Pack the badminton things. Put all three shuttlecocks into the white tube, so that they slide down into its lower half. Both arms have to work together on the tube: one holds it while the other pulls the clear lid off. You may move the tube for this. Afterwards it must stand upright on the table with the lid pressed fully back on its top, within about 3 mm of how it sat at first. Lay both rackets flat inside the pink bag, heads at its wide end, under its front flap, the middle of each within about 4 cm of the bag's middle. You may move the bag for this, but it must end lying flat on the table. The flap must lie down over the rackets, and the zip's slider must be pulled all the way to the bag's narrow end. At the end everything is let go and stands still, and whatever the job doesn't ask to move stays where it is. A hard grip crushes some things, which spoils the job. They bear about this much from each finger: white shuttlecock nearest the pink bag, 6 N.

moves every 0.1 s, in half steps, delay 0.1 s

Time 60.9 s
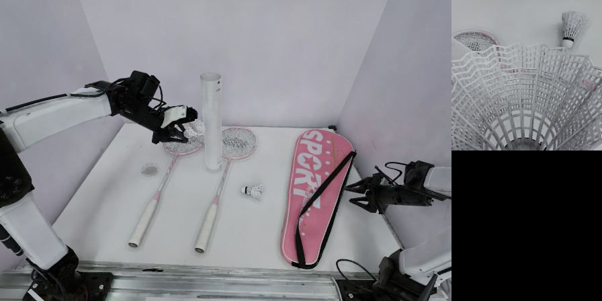C541 R608648362449567554451426546045 L475604384565571528510529405022

L525378527508462447500
L526376529510462446500
L522376530510460446500
L523376527510460448500
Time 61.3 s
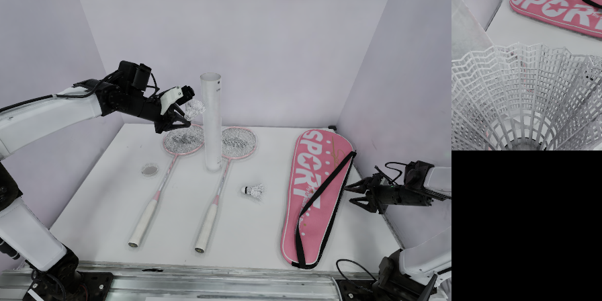C541 R608648362449567554451426546045 L478592389570558542533525409022

L521374528510460448500
L519372528512458448500
L515366528514456448500
L512358529516456446500
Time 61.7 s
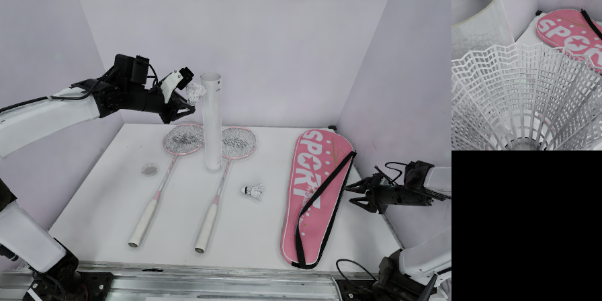C541 R608648362449567554451426546045 L481582393570546554554516417022

L510348529516456446500
L508336531519456443500
L503354524521466453500
L517380540519472459500
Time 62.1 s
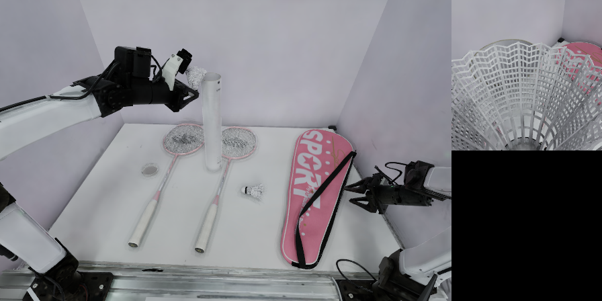C541 R608648362449567554451426546045 L484568397565533568571507429022

L531410557514478468500
L545416569513480470500
L548434567511486476500
L541446554512490480500
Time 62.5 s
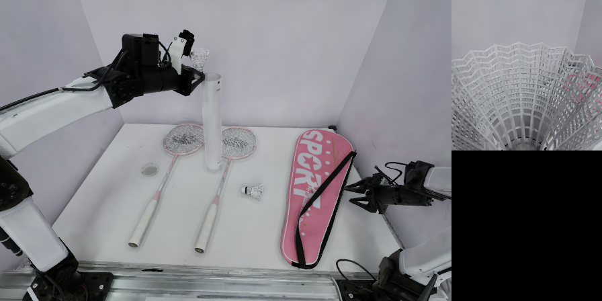C541 R608648362449567554451426546045 L490563406561527574577501436022

L529448541512494484500
L524450531512496486500
L521450524512498486500
L516462514513498488500
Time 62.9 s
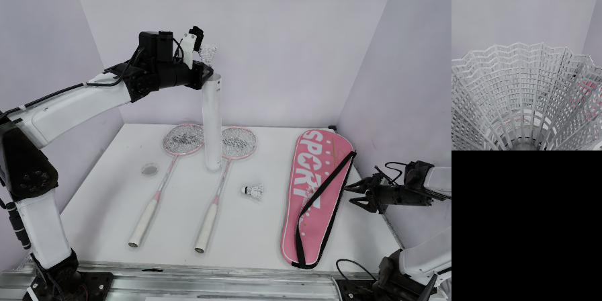C541 R608648362449567554451426546045 L494562413560525576578500438022

L511472507511498489500
L508476503511498489500
L508478503511500489500
L508484503511500491500
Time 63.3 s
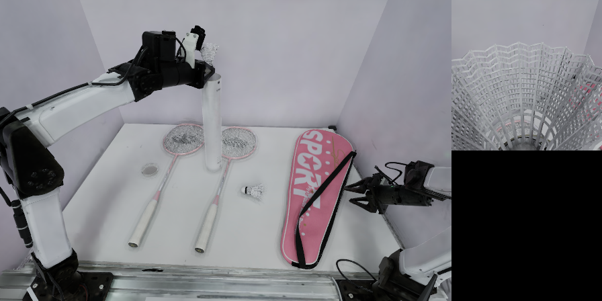C541 R608648362449567554451426546045 L494562414560525576579500438022

L508488503511500491500
L508484503511500491500
L508478501511500491500
L506478499509500491500
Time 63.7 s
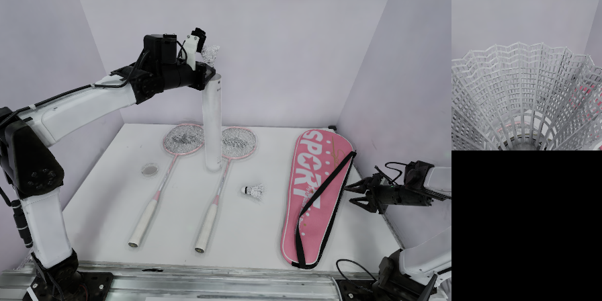C541 R608648362449567554451426546045 L495563414560524576579500438022

L506480499509500491500
L506480499509500491500
L506480499509500493500
L506480497507500493500
L504482498505500495500
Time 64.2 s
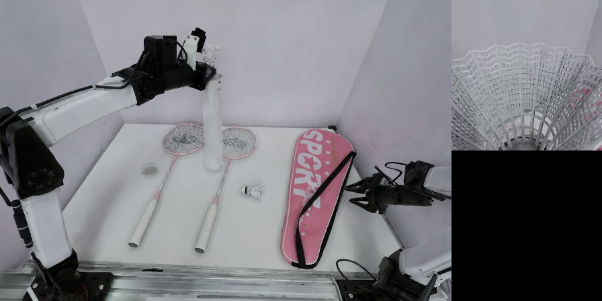C541 R608648362449567554451426546045 L496563414561522577578500438022

L502484498505500495500
L498486500
L498490500
L496492498
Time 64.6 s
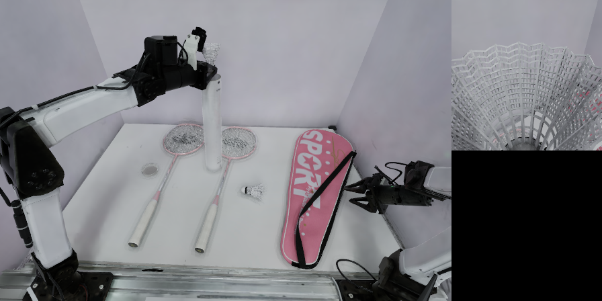C541 R608648362449567554451426546045 L496562414561519577578500438022

L496492498
L496494498
L498496498
L498496498
L498494498
L498496498
L498496498
L498496498
L498496498
L498496498
L498496498
L498496498500500500540
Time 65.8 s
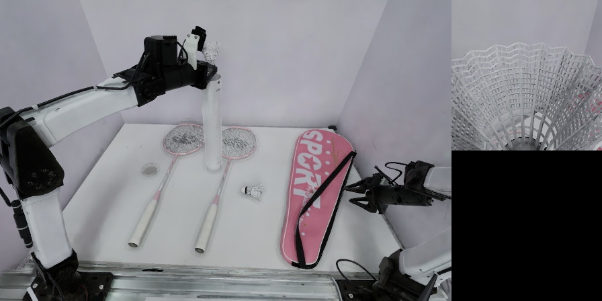C541 R608648362449567554451426546045 L496561414561519577578500438022

L498496498500500500540
L498496498500500500540
L498496498500500500517
L498496498500500500511
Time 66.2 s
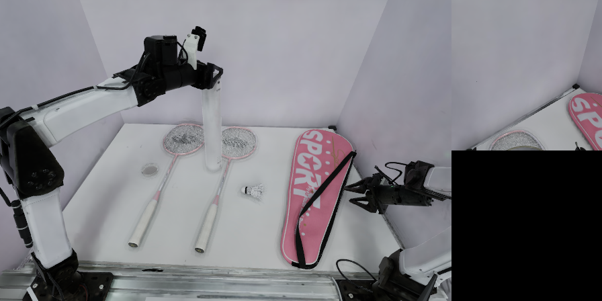C541 R608648362449567554451426546045 L496561414561519577578500438076

L498496498
hold
hold
hold
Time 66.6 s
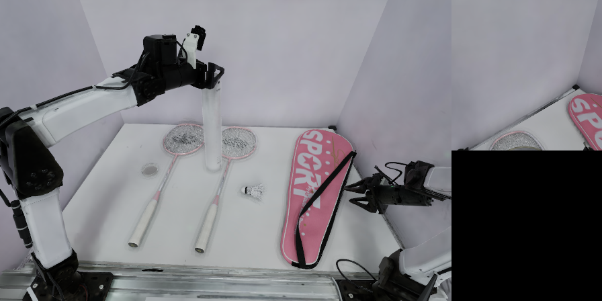C541 R608648362449567554451426546045 L496561414561518577578500438077

L481496478
L464492454
L453494429498502504500
L454494417501506506500
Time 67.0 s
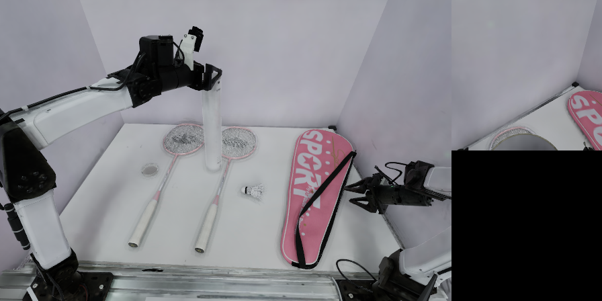C541 R608648362449567554451426546045 L492560409561520577578500438077

L460502416501508510500
L481522446497506510500
L513556454495514523500
L539584457492522533500
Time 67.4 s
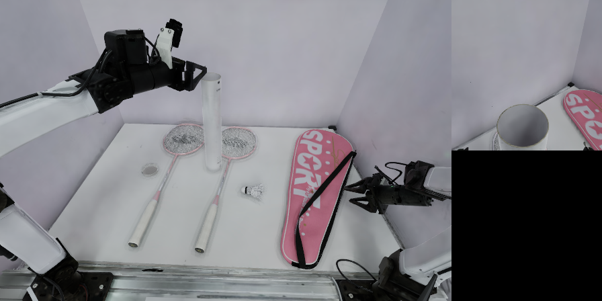C541 R608648362449567554451426546045 L484553397562516577578501437077

L546600460490522537500
L550604450491528541500
L547594442495530541500
L540580445496528537500
